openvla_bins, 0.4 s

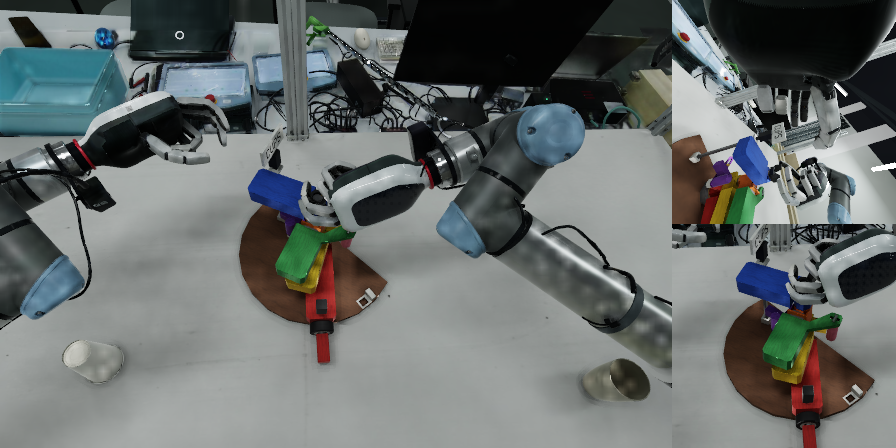R -23 -64 707, -52 -10 85, -73 56 -38, 73, tips -28 93 199, -28 180 198, -52 159 185, -19 106 114, -62 116 85. L -211 -140 624, 91 7 -42, -31 77 -55, 59, tips -66 -93 182, -64 -171 185, -84 -159 173, -37 -102 119, -79 -117 77. Camera 844, 5 -50 -86

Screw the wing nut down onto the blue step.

128 128 128 129 128 128 45 128 131 127 127 124 127 128 128 128 128 128 128 128 128 128 128 128 128 128 128 128 147 128 128 128 128 128 128 128 128 128 128 128 128 128 128 128
